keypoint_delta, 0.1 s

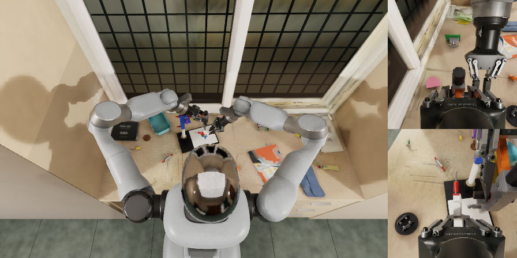R 73 1149 646, -55 84 -4, -15 -5 99, 16. L 52 1075 703, 68 73 11, 14 1 -99, 38. Camera 1309, -2 86 50, 100 2 0

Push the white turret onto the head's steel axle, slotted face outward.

R500500500498499516503501484 L500499501499501506500501494
